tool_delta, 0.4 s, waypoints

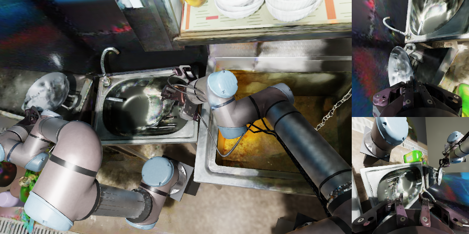R -211 818 378, -68 70 21, -67 -72 21, 50. L -807 874 387, -8 70 71, 8 71 -70, 6. Camera 1023, -21 91 35, 97 22 0

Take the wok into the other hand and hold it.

R504542552496503497501 L542496462497544544494
